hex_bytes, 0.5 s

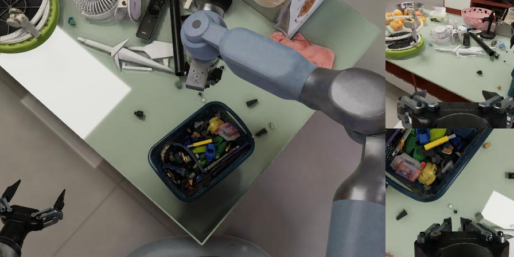R 24 1186 423, 0 100 0, -97 0 23, 18. L -337 1079 150, 18 59 79, 98 -3 -20, 103. Camera 1285, 0 97 25, 100 0 0

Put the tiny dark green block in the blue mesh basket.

7C68269CD800800800D2B800800800800800800000
